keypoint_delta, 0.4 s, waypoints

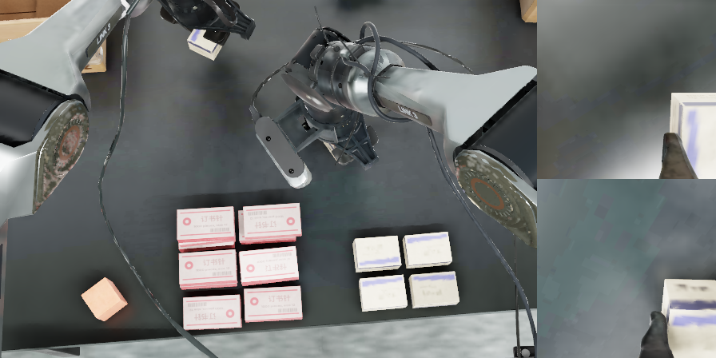R 57 824 325, 14 99 9, -54 0 84, 53. L -106 779 452, 6 99 12, 88 1 -47, 36. Camera 853, -4 95 31, 100 4 0

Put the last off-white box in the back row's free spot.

R500500500495500507504500493 L500500500493500504506500497
